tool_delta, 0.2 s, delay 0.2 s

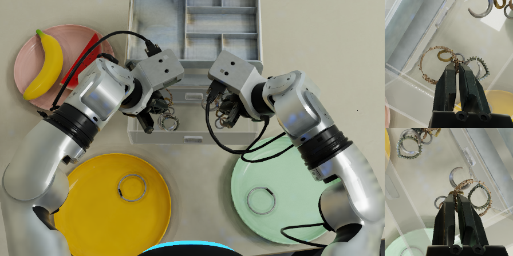R 50 763 378, -53 80 26, 49 3 87, 4. L -53 769 384, 45 87 22, 48 -2 -88, 6. Camera 874, 0 91 41, 100 0 0

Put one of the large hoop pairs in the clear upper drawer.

R503499503499499497496 L502499500501500502494
